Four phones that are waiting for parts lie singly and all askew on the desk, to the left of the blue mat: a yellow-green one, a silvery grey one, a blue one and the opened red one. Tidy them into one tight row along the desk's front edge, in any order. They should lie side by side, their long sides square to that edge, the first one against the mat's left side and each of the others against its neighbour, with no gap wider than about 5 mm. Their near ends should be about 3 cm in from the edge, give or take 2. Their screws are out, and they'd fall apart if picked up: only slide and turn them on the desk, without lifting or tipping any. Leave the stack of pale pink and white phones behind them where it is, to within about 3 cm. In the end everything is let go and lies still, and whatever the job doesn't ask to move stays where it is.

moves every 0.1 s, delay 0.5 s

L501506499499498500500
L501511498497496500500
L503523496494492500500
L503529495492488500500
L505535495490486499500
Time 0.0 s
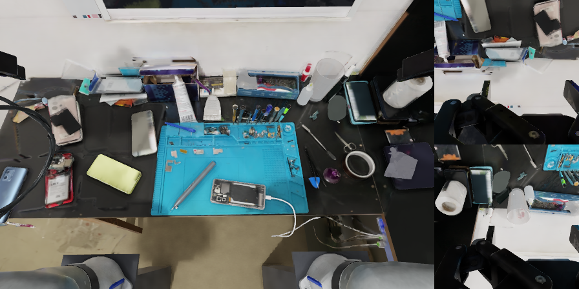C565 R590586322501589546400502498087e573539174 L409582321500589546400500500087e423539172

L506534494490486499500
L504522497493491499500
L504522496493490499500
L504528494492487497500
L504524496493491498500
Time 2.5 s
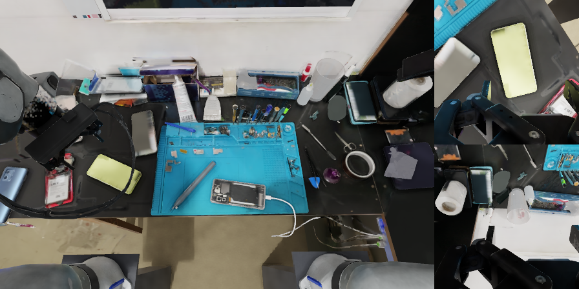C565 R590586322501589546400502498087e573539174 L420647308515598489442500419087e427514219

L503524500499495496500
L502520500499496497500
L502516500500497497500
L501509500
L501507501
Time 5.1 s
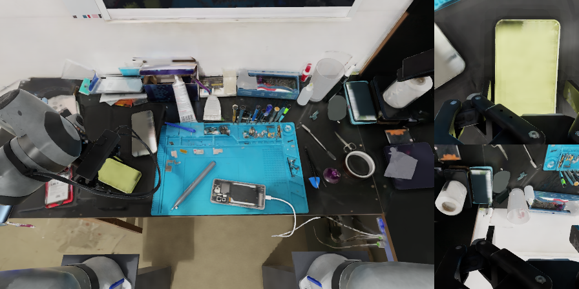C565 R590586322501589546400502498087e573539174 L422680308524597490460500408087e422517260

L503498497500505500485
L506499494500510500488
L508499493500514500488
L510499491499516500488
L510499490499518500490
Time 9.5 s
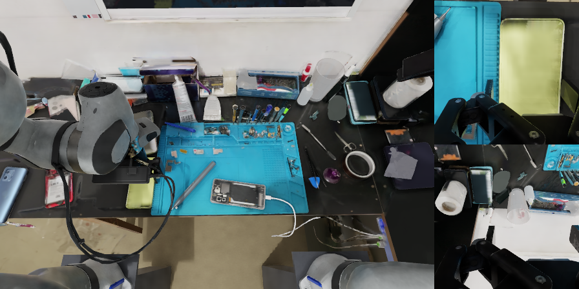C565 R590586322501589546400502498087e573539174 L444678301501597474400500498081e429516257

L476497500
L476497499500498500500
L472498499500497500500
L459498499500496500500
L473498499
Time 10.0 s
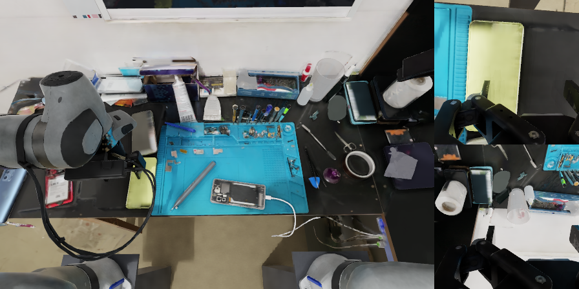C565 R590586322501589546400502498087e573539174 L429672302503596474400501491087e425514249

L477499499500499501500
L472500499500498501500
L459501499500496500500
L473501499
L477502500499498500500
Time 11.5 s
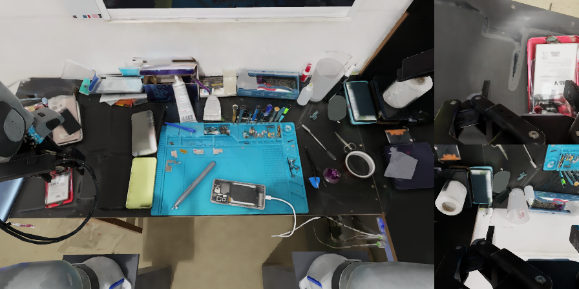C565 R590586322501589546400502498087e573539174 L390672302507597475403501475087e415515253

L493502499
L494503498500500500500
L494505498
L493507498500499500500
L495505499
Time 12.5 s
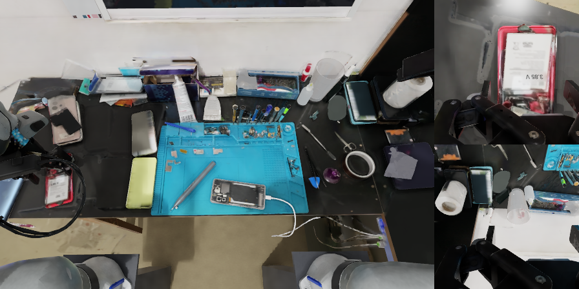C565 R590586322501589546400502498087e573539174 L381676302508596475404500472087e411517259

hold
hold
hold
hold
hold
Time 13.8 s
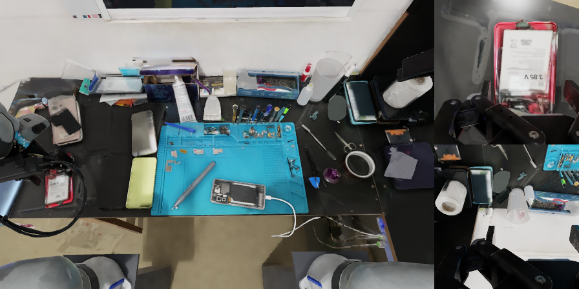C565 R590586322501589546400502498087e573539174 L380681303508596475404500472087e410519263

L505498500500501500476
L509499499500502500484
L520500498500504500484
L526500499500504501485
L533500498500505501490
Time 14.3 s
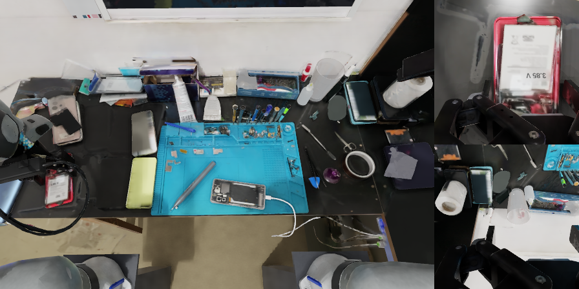C565 R590586322501589546400502498087e573539174 L380681304508597475404501472077e409520265

L535500498500506501490
L524500498500504500490
L524500499500504500490
L528500499500505500490
L529500498500505500490
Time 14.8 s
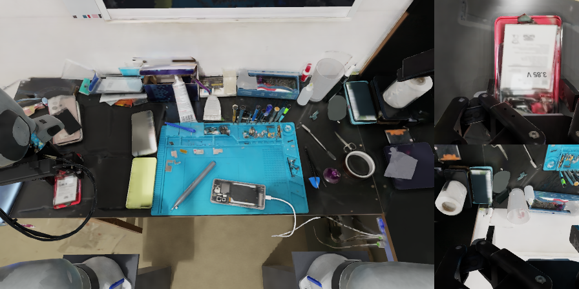C565 R590586322501589546400502498087e573539174 L390681303506597475402501479077e412519263

L527500498500504500490
L522500498500504500490
L526500499500504500490
L518500500
L511500500500502500490
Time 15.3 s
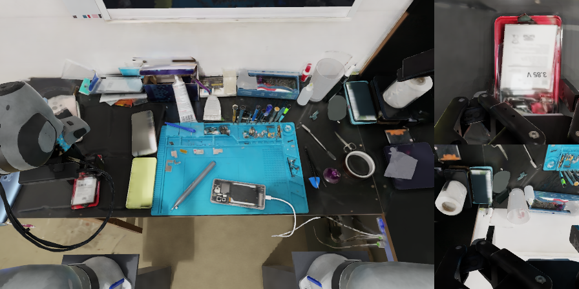C565 R590586322501589546400502498087e573539174 L405681302503597474401501489077e417518262

L510500499
L513500499500502501490
L511500499500502500490
L508500500
L506500500
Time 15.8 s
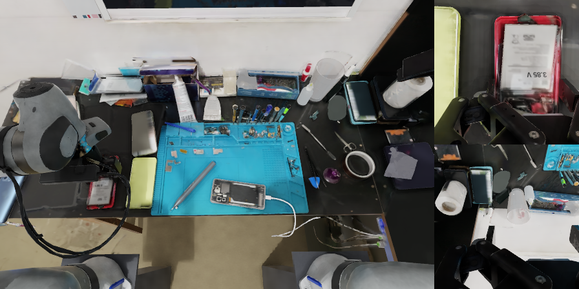C565 R590586322501589546400502498087e573539174 L414681302502597474400501494077e420517261

L507500500500501500490
L508500499
L508500499500501501490
L505500500
L502500500
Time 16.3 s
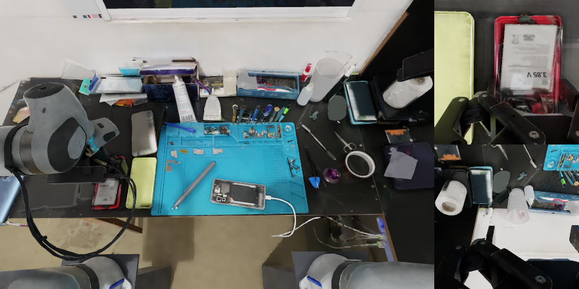C565 R590586322501589546400502498087e573539174 L419681302502597474400501497077e422517261

hold
hold
hold
L500500500500500500514
L500500500500500500508
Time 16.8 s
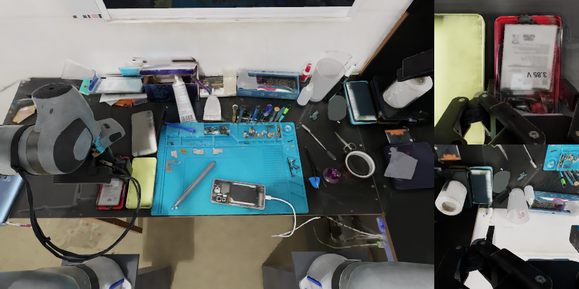C565 R590586322501589546400502498087e573539174 L422681301501597474400500499077e423517261

L500495500500500500508
L501490501
L504483506
L506480511499498500500
L512484522499497500500
L516489529499496499500
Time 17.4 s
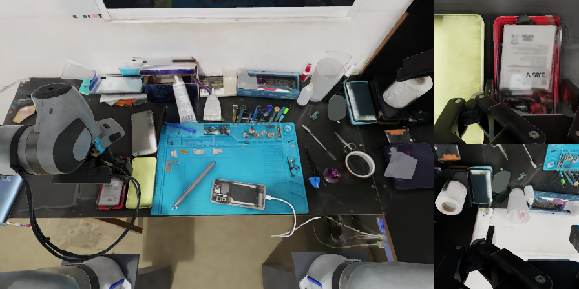C565 R590586322501589546400502498087e573539174 L421680302501597474400500498085e423516259

L515494529499496499500
L515497529499496499500
L515498531500496500500
L516500530499496500500
L516502529499496500500
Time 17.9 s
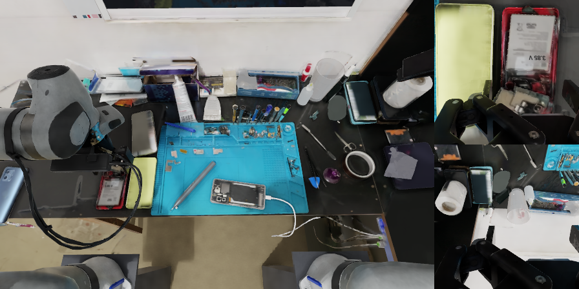C565 R590586322501589546400502498087e573539174 L425672310501597475400500495085e424515256

L515502530499496499500
L515502530500496499500
L509502517
L507503512499498500500
L508504512
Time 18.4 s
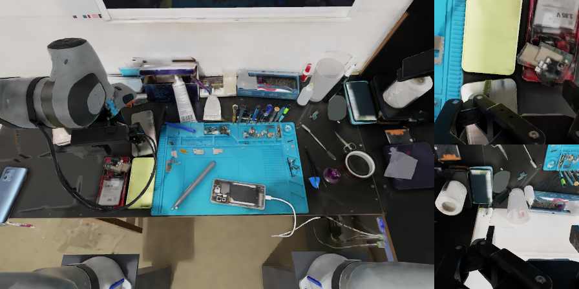C565 R590586322501589546400502498087e573539174 L432671325503597474401500488085e425518264

L510505517499498500500
L508505513
L505503509
L504501507
L504503507500499499500
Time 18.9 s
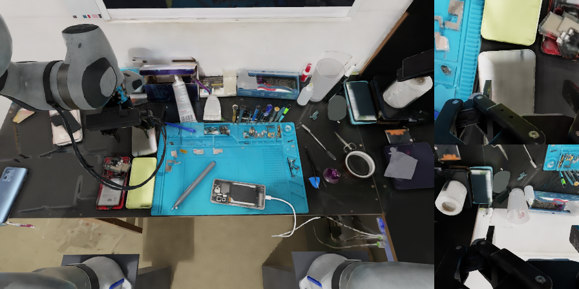C565 R590586322501589546400502498087e573539174 L437672335504597475401500483085e426521271

L504503505
L503504505
L503506504499499500500
L503506504
L502504502
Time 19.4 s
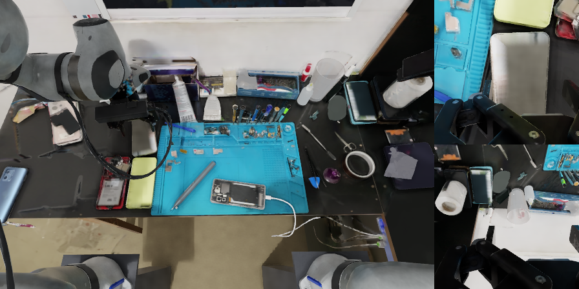C565 R590586322501589546400502498087e573539174 L439674340505597475402500481085e427524276

hold
hold
hold
L500507502
L500515504
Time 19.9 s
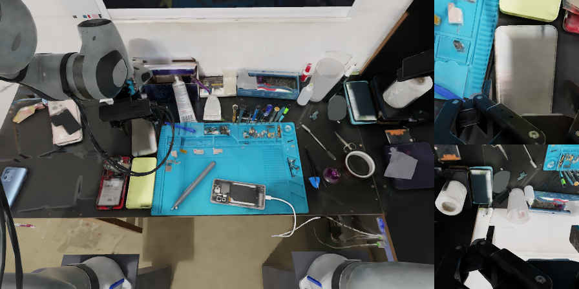C565 R590586322501589546400502498087e573539174 L440676342505596474402500480085e427526279

L500517505
L500512503
L500503501
hold
L500499500501500500476
L500497500501500500476
L493498500500501500478
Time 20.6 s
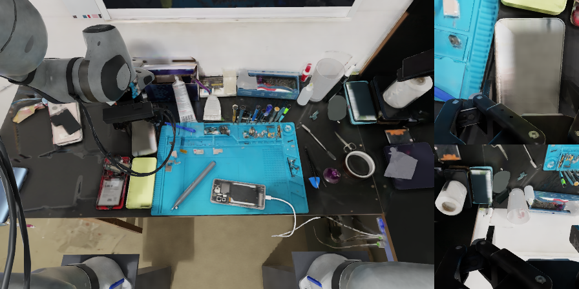C565 R590586322501589546400502498087e573539174 L440681343505596474402500480085e427528282

L487500501500502500486
L474501503500505500486
L467501505500506500486
L463501505500507500490
L464500505500509500490
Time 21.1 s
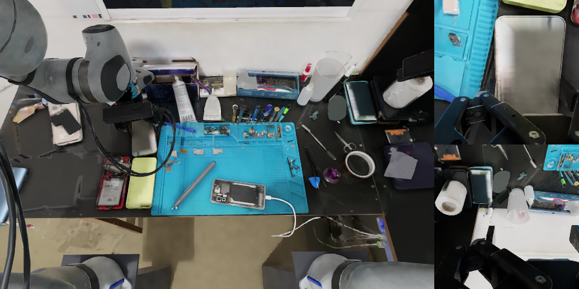C565 R590586322501589546400502498087e573539174 L439680343505597474402500480075e426528282

L473500504500508500490
L472500503499510500490
L469501504499514500490
L474501503500511500490
L481500501500512500490
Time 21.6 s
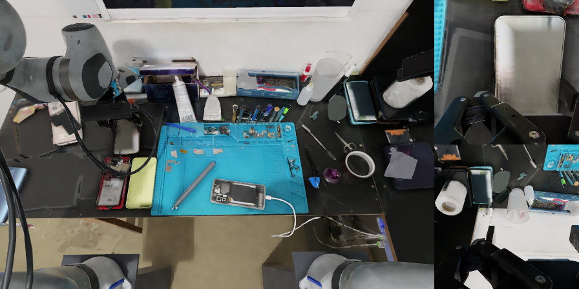C565 R590586322501589546400502498087e573539174 L423680344502597474400500492075e423528282

L485500498500516500490
L486500492500518500490
L489500487501518500490
L493500475501516500490
L493500468501513500490
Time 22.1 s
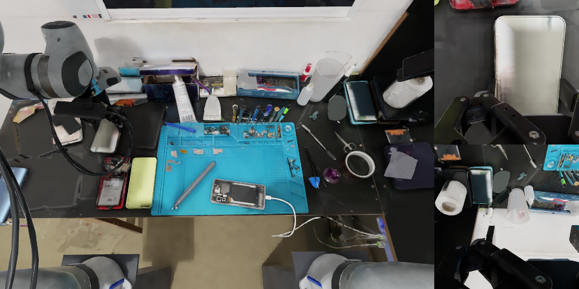C565 R590586322501589546400502498087e573539174 L410680345497596474401501512075e419529282

L493500474500508500490
L489500476501504500490
L486500476
L485500474
L485500473500498500490
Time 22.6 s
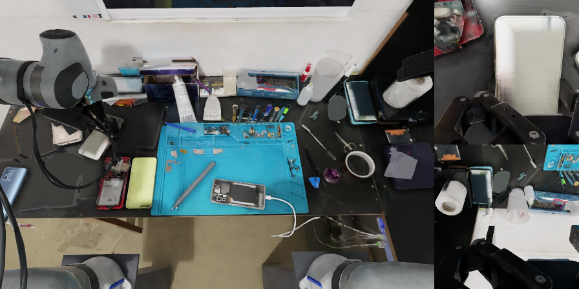C565 R590586322501589546400502498087e573539174 L405680336490596475409501541075e418526278

L486500474500496500490
L487500475500496500490
L489500472501492500490
L493500473501488500490
L496500478500490500490
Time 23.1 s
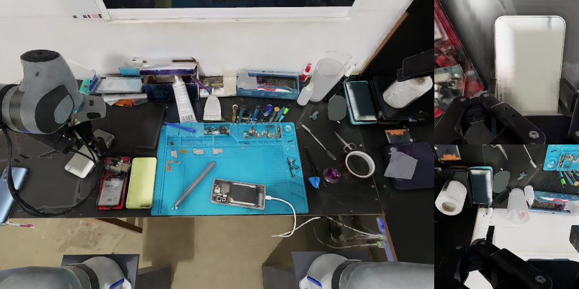C565 R590586322501589546400502498087e573539174 L398680322489596476409501542075e416522271

L502500483500490500490
L506500487500488500490
L508500485500489499490
L507500488501491499490
L506500493501492500490
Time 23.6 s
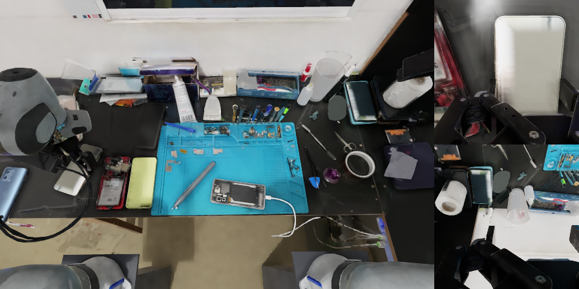C565 R590586322501589546400502498087e573539174 L393680309493596475404501528075e415519266

L507500495500493500490
L507500495500494500490
L505500496500496500490
L505500495500496500490
L506500496500495500490
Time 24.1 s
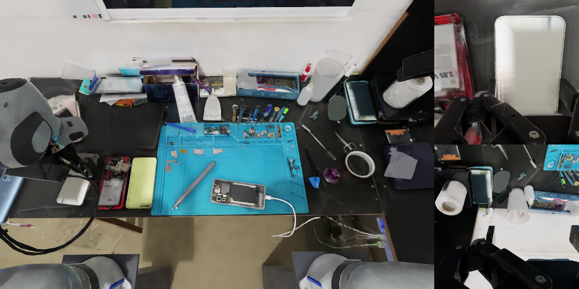C565 R590586322501589546400502498087e573539174 L396680303498597474400501510075e415518262

L506500497500496500490
L504500499
hold
hold
hold
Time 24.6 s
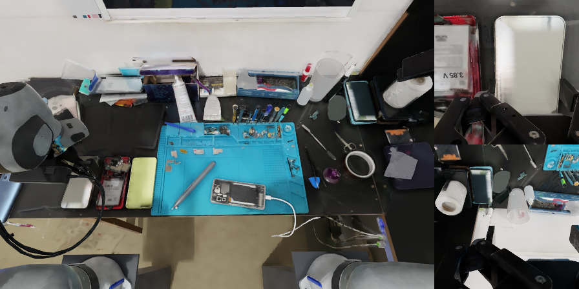C565 R590586322501589546400502498087e573539174 L398680301500596474400500500075e416517261

L500500501501500500514
L500499501501500500507
L500495500500500500507
L499490499
L491484498500500500505
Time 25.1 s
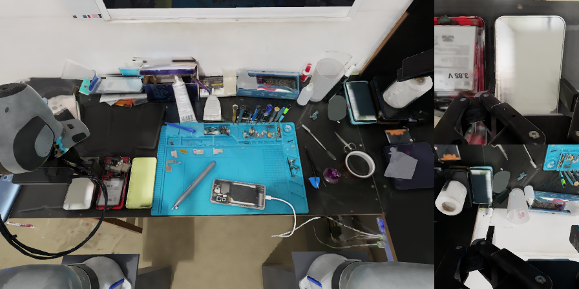C565 R590586322501589546400502498087e573539174 L399680301500596473400500499075e416517260

L484481497500501500505
L472485493500502500505
L466490493
L466494493499502500500
L466495494
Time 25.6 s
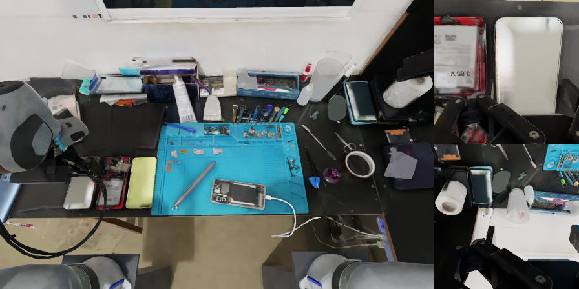C565 R590586322501589546400502498087e573539174 L399677301501597474400500499082e416516257

L466496495500503500500
L465498494
L464501493500502500500
L465502495
L465502495499502501500
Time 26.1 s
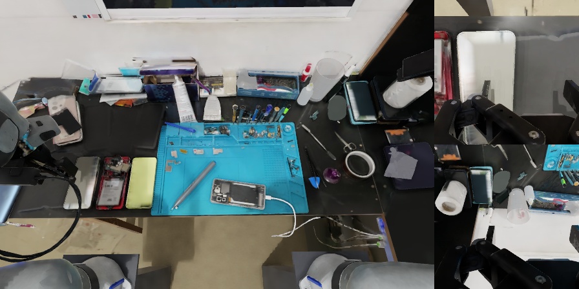C565 R590586322501589546400502498087e573539174 L384671298500597474400501501087e414515251

L465502494499503501500
L465503494
L465504494500502500500
L479503497
L485503498
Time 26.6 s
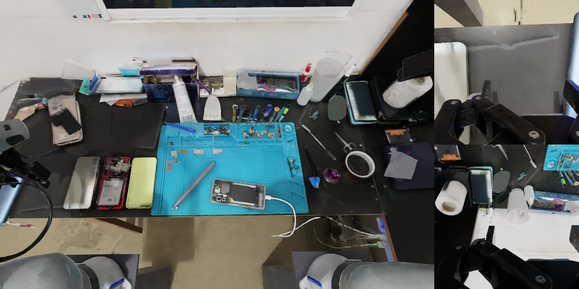C565 R590586322501589546400502498087e573539174 L364671295499597474400501505087e409516253

L486505499
L481506497500501500500
L484506497
L489503499
L490503499500501500500
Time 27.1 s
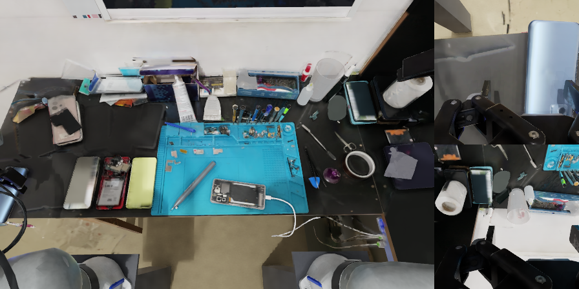C565 R590586322501589546400502498087e573539174 L353672293499597474400501507087e405518256

L491503498
L493503498
L494504499
L495506500
L495507499
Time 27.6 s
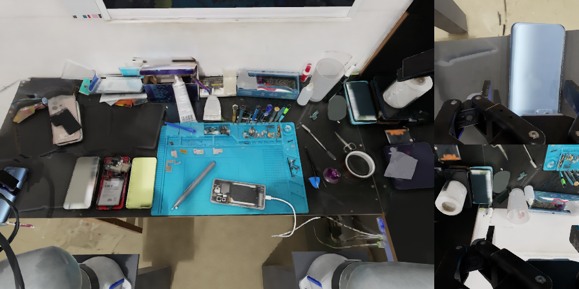C565 R590586322501589546400502498087e573539174 L346673291498597474400501509087e403519259

L496505499
L497501500
L499500500
hold
hold
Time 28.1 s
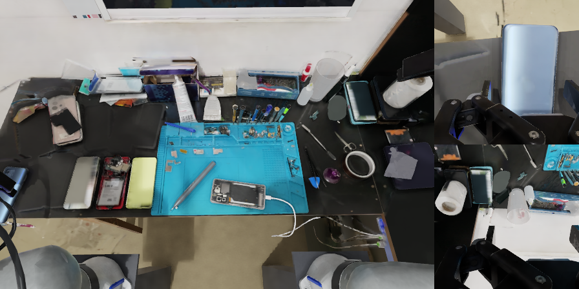C565 R590586322501589546400502498087e573539174 L344675291498597474400501509087e401520261

hold
L499508503500501500500
L498515506500502500500
L498516506
L499511502
L499502500
hold
L500499500500500500474
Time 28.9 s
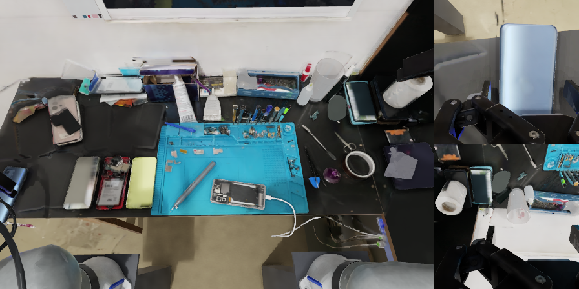C565 R590586322501589546400502498087e573539174 L344678292498597474401501510087e400521263

L500497500500500500474
L504497501500500500476
L509498502500499500485
L520500505500498500489
L528500508500497500489
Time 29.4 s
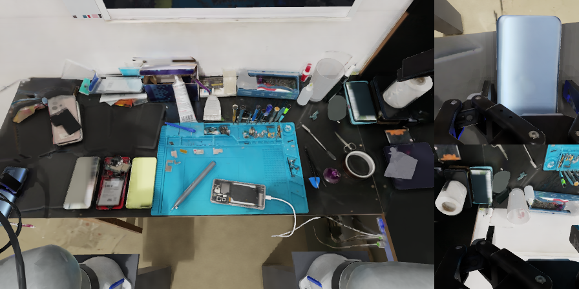C565 R590586322501589546400502498087e573539174 L343681292498596474401501511085e399523266

L534499509500497500489
L536499508500497500490
L527499505
L527499506500497500490
L529500507500496500490
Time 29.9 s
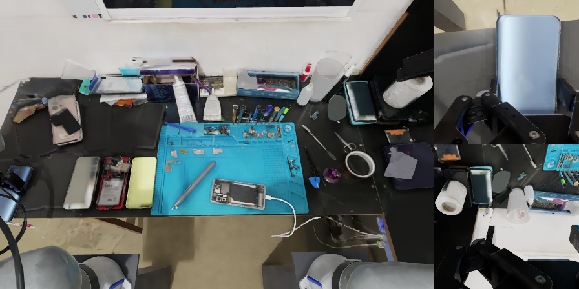C565 R590586322501589546400502498087e573539174 L350680294499597474400501508072e401522265

L528500507
L526500506500498500490
L524500505500497500490
L523500505500497500490
L517499504
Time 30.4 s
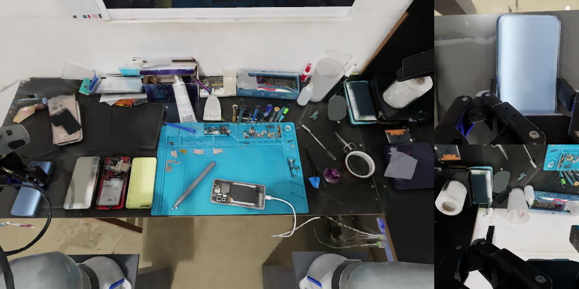C565 R590586322501589546400502498087e573539174 L366680298500597474400501503072e406520264

L505499501500499500515
L502499500500499500515
L501498499500498495515
L501498498500497490508
L500497499500497486500
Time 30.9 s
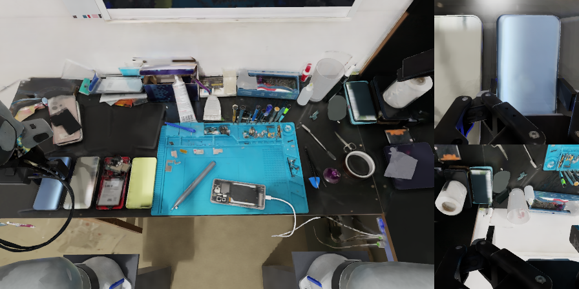C565 R590586322501589546400502498087e573539174 L377680301501597474400501500072e409519264

L501498500500497487500
L505500501500498492500
L507501501
L513500500
L515500500
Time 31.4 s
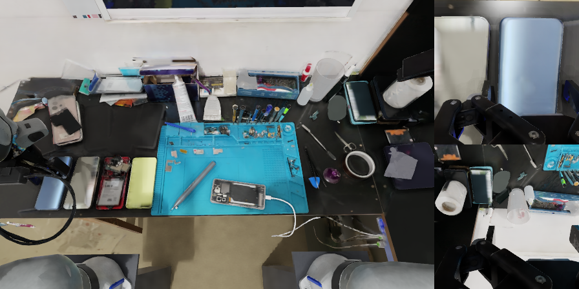C565 R590586322501589546400502498087e573539174 L377679300513596474401512496087e408519263

L513499500
L510500500
L508500500
L509500500
L507500500
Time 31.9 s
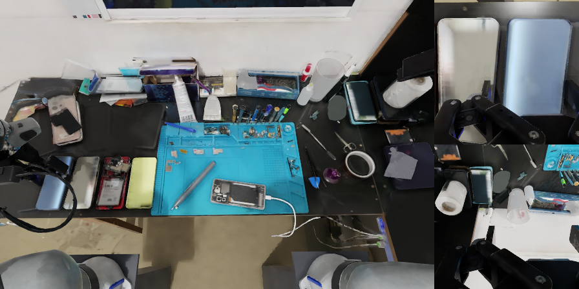C565 R590586322501589546400502498087e573539174 L382679300520595475402519494087e407520263

L506500500
L505500500
L504500500
L503500500
L500500500
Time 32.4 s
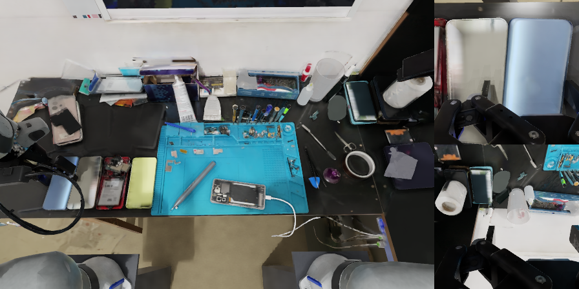C565 R590586322501589546400502498087e573539174 L386679301520595475402519494087e409519263

L498500500
L498500500
L498500500
hold
hold
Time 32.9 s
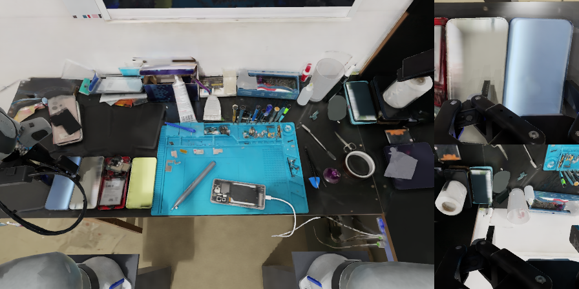C565 R590586322501589546400502498087e573539174 L387679301520595475402519494087e409519262

L497496500
L495492500
L497477500
L499464499
L501452502500501504500
L500450504501502507500
L501452508502502510500
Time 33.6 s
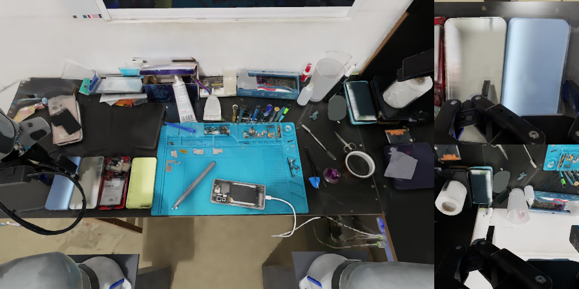C565 R590586322501589546400502498087e573539174 L386678301520595475402519494087e410518259

L501453510503502511500
L501465508502502510500
L502476506501501508500
L500492502500500504500
L499498501
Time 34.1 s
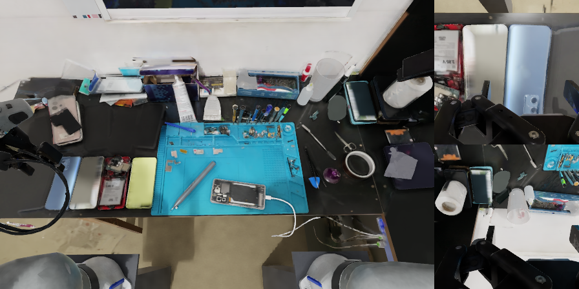C565 R590586322501589546400502498087e573539174 L385653304510597478400509497087e418513240

hold
hold
hold
hold
hold
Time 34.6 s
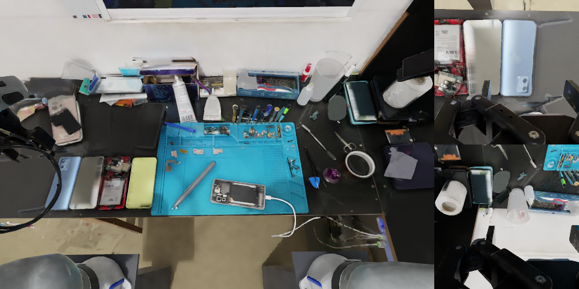C565 R590586322501589546400502498087e573539174 L386645307501598479400501499087e423512229

hold
hold
hold
hold
hold
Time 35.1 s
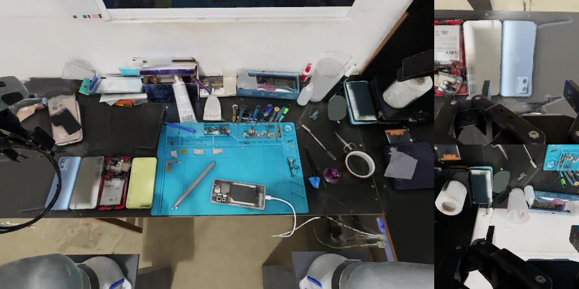C565 R590586322501589546400502498087e573539174 L386645307501598479400500499087e423512229

hold
hold
hold
hold
hold
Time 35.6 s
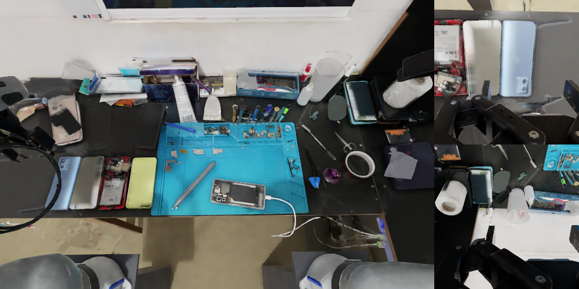C565 R590586322501589546400502498087e573539174 L385645307501598479400500499087e422512229

done
